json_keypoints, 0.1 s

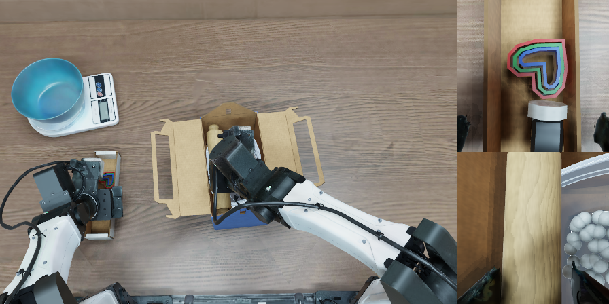R 293 40 115, 50 39 -77, 13 -92 -38, 44. L 255 323 31, 46 -2 -89, -1 -100 1, 82. Camera 26 22 900, 36 0 -93, -2 -100 -1
{"right": {"points": [232.7, -6.2, 207.7, 288.6, 69.9, 126.9, 296.8, 11.1, 102.6]}, "left": {"points": [200.3, 324.9, 138.2, 254.6, 271.8, 32.1, 255.5, 374.1, 30.8]}}

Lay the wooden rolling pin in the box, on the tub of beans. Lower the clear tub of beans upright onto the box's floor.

{"right": {"points": [233.0, -3.3, 227.4, 290.2, 73.1, 148.1, 298.7, 15.0, 123.7]}, "left": {"points": [200.2, 322.6, 137.5, 254.1, 271.1, 30.4, 254.5, 373.5, 30.3]}}
